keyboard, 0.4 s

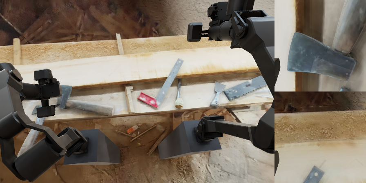R 267 388 473, -7 64 76, 100 1 9, 86. L -357 554 276, 12 92 38, 14 37 -92, 86. Camera 717, 0 89 46, 100 0 0

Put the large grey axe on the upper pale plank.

L> a10 f24 s22 k3 e12 j6
